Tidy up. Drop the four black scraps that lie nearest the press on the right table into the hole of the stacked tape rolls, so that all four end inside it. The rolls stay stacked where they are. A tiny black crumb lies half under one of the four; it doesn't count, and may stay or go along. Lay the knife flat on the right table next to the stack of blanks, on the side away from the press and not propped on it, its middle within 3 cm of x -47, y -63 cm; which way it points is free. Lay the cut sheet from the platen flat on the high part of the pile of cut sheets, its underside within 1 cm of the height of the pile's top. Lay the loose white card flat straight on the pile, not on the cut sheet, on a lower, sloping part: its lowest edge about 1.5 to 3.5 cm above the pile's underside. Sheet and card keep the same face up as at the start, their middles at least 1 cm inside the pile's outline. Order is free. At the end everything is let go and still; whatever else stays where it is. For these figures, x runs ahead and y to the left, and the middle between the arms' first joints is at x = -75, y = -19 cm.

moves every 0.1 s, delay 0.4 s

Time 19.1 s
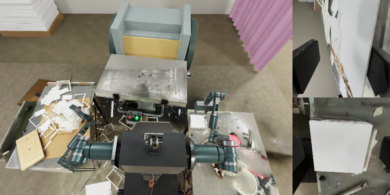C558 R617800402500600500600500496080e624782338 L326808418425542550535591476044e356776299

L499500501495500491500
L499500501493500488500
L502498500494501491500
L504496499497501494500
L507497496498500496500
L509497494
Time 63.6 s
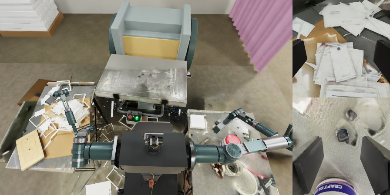C558 R651817368500600500583500556038e693702307 L290785433443574535552500585073e374772345

R500515499
R500508499
R500504499
R500503500
R500503500
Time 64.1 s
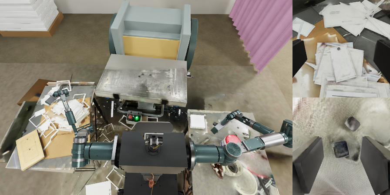C558 R651825370500600501582500557038e692704312 L290785433443574535552500585073e374772345

hold
hold
hold
hold
R500500500500500500470
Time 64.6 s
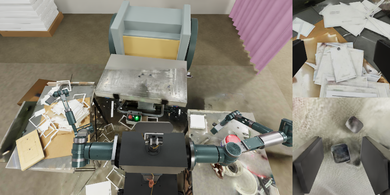C558 R651828370500600501582500557038e692704313 L290785433443574535552500585073e374772345

R500500500500500500470
R500500500500500500491
R500500500500500500494
R500500500500500500495
R500500500500500500495
R500500500500500500504
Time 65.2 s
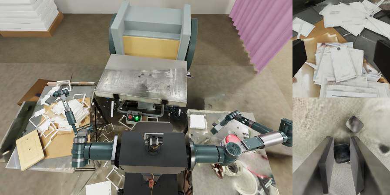C558 R651828370500600500582500557015e692704313 L290785433443574535552500585073e374772345

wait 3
R499494498500501501500
R497488496499502501500
R493474491498505503500
R488463487497507504500
R482455482495509506500
R476450478494510508500
R477452472493511509500
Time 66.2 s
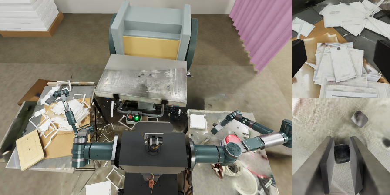C558 R650824367498600498584502555014e692704310 L290785433443574535552500585073e374772345

R478456467492512510500
R484463460492513510500
R490467455491513511500
R502476449492513511500
R510484445493514509500
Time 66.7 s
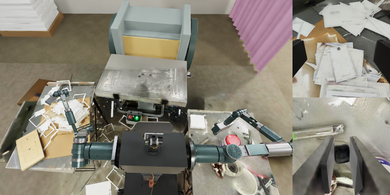C558 R638801354483598488590521538014e693701294 L290785433443574535552500585073e374772345

R519493444495515506500
R525500445497514504500e461518417
R531509447498514502500e454517424
R533516451500515499500
R535526458501515496500
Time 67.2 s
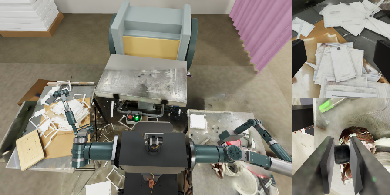C558 R637787328461590481591541511014e686705262 L290785433443574535552500585073e374772345

R536534464502515494500
R531537479500512495500
R525537492499510497500
R516527501499506499500
R509517503499503500500
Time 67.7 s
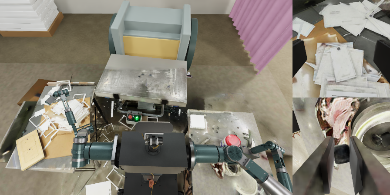C558 R654796303460591492591539488014e665710231 L290785433443574535552500585073e374772345

R504507503
hold
hold
hold
R500500500500500500522
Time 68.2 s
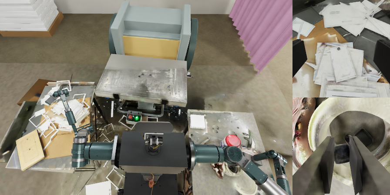C558 R663810299462592495590536476014e662713228 L290785433443574535552500585073e374772345

R500500499500500500522
R500500500500500500508
hold
hold
hold
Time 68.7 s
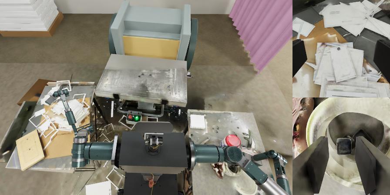C558 R663810300462593495590535476031e662713228 L290785433443574535552500585073e374772345

R497493499500501499500
R495487500
R489472503497504499500
R483460507496506499500
R475460520492508499500
R468463532489511500500
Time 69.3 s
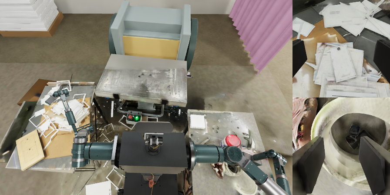C558 R662808300463593495590535476035e663713229 L290785433443574535552500585073e374772345

R465475543488510499500
R464488548488509497500
R462499549489508495500
R460506549490509494500
R458514546493509492500
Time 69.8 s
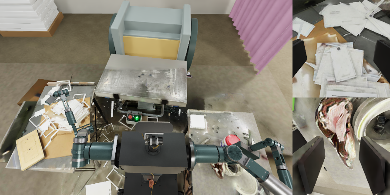C558 R650790311462592488584530455035e670708237 L290785433443574535552500585073e374772345

R458519543496508489500
R457524538499507489500
R455528536501507489500
R455532532503508489500
R454534530505507489500
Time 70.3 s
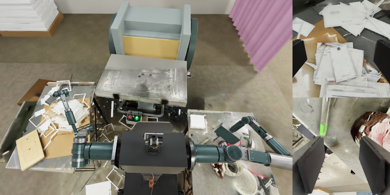C558 R630792338468593480575512435035e691703279 L290785433443574535552500585073e374772345

R459532524506506491500e468501581
R463530519506505493500e465503568
R477521512504503495500
R484513506502501498500
R493506503
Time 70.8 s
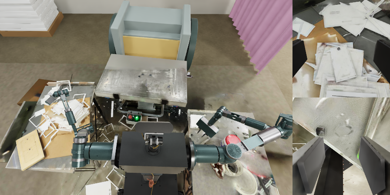C558 R608808357485598489563501423035e688702325 L290785433443574535552500585073e374772345

R498502500
hold
hold
R500506500
R500512499
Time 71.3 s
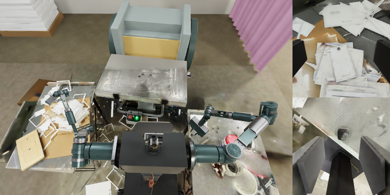C558 R599816362491599494560501420035e678704344 L290785433443574535552500585073e374772345

R501518498
R501523498
R501520499
R500514499
R500508499
R500505499e496497505
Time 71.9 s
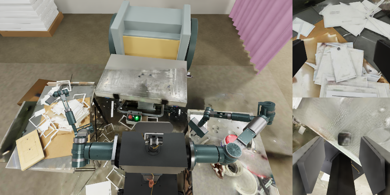C558 R599821363491599495559501420035e677706345 L290785433443574535552500585073e374772345

R500503500e496495505
R500502501
hold
hold
hold
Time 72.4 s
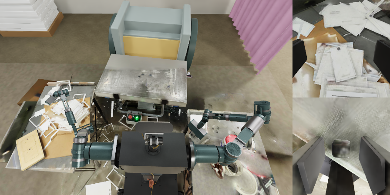C558 R600828361491599494560500420035e676709348 L290785433443574535552500585073e374772345

hold
R500500500500500500473
R500500500500500500473
R500500500500500500493
R500500500500500500495
R500500500500500500495
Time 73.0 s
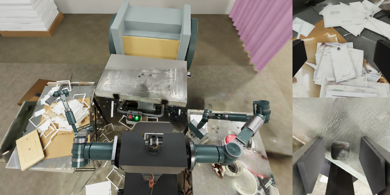C558 R600828361492599494560500420026e675708348 L290785433443574535552500585073e374772345

R500500500500500500495
R500500500500500500505
hold
hold
hold
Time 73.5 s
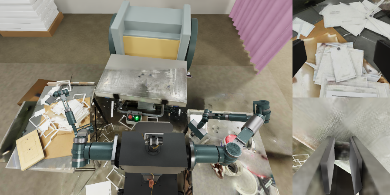C558 R600828361492599494560500420014e676708348 L290785433443574535552500585073e374772345

R502494498
R504488497499499501500
R511474494497497502500
R516463491496496503500
R525456486495496505500
R533453481494495506500
R539457477494495508500
R541462474495494509500
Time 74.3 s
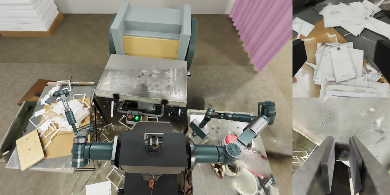C558 R602820359489599490562499422014e679704341 L290785433443574535552500585073e374772345

R542469469496494509500
R542473466498494509500
R542478462500494509500
R541483459502494510500
R539489456504493509500
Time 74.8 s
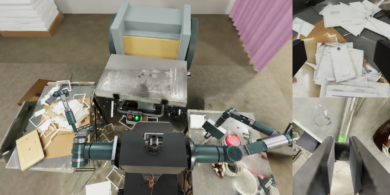C558 R621798346478595478572500431013e691699305 L290785433443574535552500585073e374772345

R538494454506492507500e463544413
R537501454509492506500e453541420
R534508457512491506500
R532521458511490504500
R530532463510489503500
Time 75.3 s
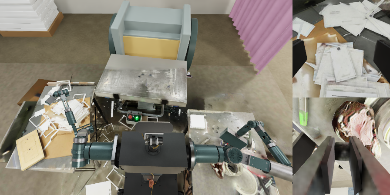C558 R642789321467591474582514444013e685711259 L290785433443574535552500585073e374772345

R521538475506490502500
R513540486503492502500
R506529494502494502500
R502519498501497501500
R501509500
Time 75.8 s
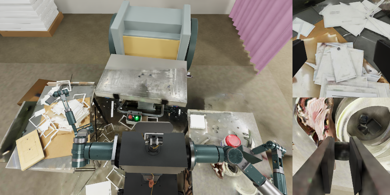C558 R659799301466593486590528467013e662723230 L290785433443574535552500585073e374772345

hold
hold
hold
R499500500500500500527
R500500500500500500527
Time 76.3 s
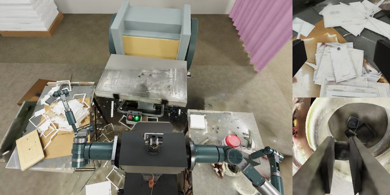C558 R662810298465593486591531474013e661725229 L290785433443574535552500585073e374772345

R500500500500500500511
hold
hold
hold
R496494500499502500500
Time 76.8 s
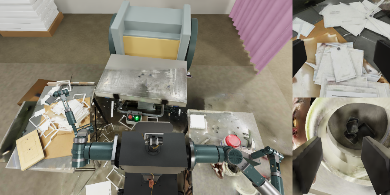C558 R662810298465593486591531474040e661725229 L290785433443574535552500585073e374772345

R493488499498503500500
R483477500496507500500
R475468501494511501500
R467470506489516502500
R461475512484520502500
R460481520482519501500
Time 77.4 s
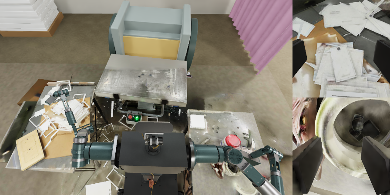C558 R659806298464592485590531470040e662725230 L290785433443574535552500585073e374772345

R462486526481518499500
R462491532481516496500e549481565
R462495536483514493500e549469580
R464506539488511490500
R465515543493509488500
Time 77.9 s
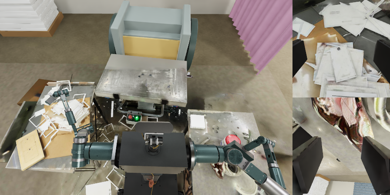C558 R640793305454585475572520434040e671721240 L290785433443574535552500585073e374772345

R473529540500505487500
R481540537507500487500
R489541528509498490500
R493539522510496492500
R497528513507497495500
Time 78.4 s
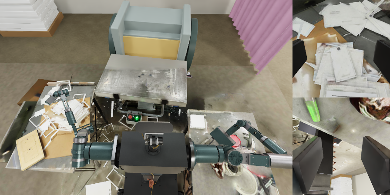C558 R620796329458586470553496415040e692703282 L290785433443574535552500585073e374772345

R499517506504498498500
R500508502
R500502499
hold
hold
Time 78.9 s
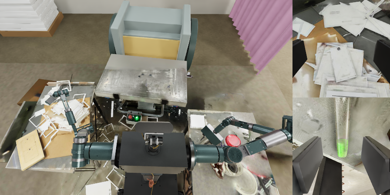C558 R616814342473595483555501416040e691693314 L290785433443574535552500585073e374772345

R501504501502499497500
R503508501504498494500
R505515501505498493500
R506522501506498492500
R503521499503498495500
R499517497
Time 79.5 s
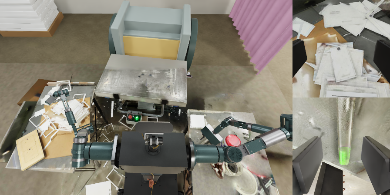C558 R617816343476596486555501417040e690693317 L290785433443574535552500585073e374772345

R500511499
R500505499
R500503499
R500503500e496497507
Re497497506
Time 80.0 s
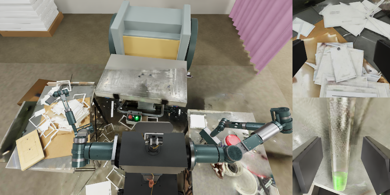C558 R619826343485598491557501418040e687694328 L290785433443574535552500585073e374772345

hold
hold
hold
R500500500500500500474
R500500499500500500474
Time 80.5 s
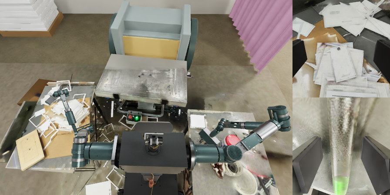C558 R618827343485598491557501418040e685694330 L290785433443574535552500585073e374772345

R500500500500500500492
R500500500500500500494
R500500500500500500494
R500500500500500500494
R500500500500500500504
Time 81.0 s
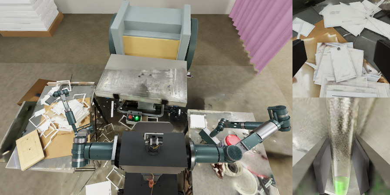C558 R618827343485598491557501418021e686694330 L290785433443574535552500585073e374772345

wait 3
R499494501498502500500
R499489503497505499500
R501481512498512498500
R503475518498519498500
R501482530500525499500
R497490538503528499500
R500499534503524500500
R503505528503519501500
R505511519502515501500
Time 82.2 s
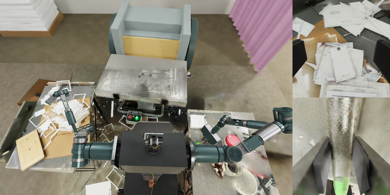C558 R620820348485598489537495407020e687691327 L290785433443574535552500585073e374772345

R504514511501511501500
R503513506501507500500
R501511504500505500500
R500508503500503500500
R500507502500502500500
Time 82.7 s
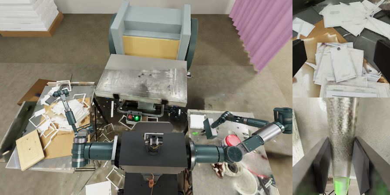C558 R621821362482598500500500400020e687692327 L290785433443574535552500585073e374772345

R500505501
R500504500
R500504500
R500503500
hold
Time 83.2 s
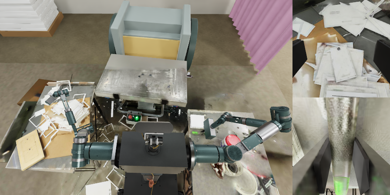C558 R622826364482598502493500400020e686694329 L290785433443574535552500585073e374772345

hold
hold
hold
R500500500500500500518
R500500500500501500518
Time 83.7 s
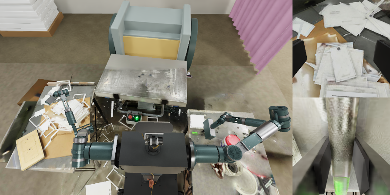C558 R622827364482598501492500400020e686695330 L290785433443574535552500585073e374772345

R500500500500500500507
hold
hold
hold
R500494500
R500487500
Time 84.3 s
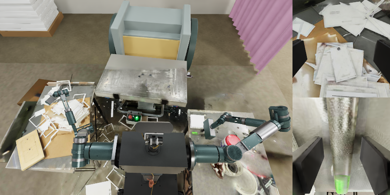C558 R622827365482598502492500400038e686694330 L290785433443574535552500585073e374772345

R501470506
R502457510
R504455521
R506457527
R505469522
R502481515
R501492506
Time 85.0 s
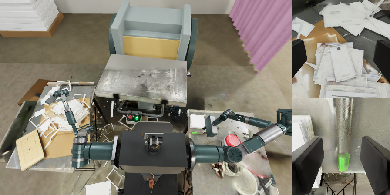C558 R622814366482598500492499400038e687690323 L290785433443574535552500585073e374772345

R500498502
hold
hold
hold
hold
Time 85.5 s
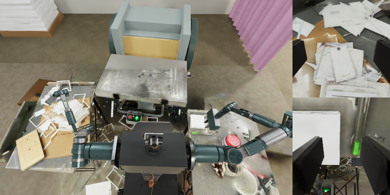C558 R624802375482598502492500400038e688688320 L290785433443574535552500585073e374772345

hold
hold
hold
hold
hold
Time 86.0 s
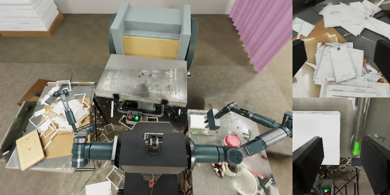C558 R624802375482598502492500400038e688688320 L290785433443574535552500585073e374772345

hold
hold
hold
hold
hold
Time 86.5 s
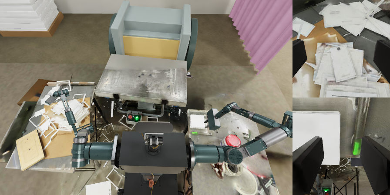C558 R624802375482598502492500400038e688688320 L290785433443574535552500585073e374772345

done
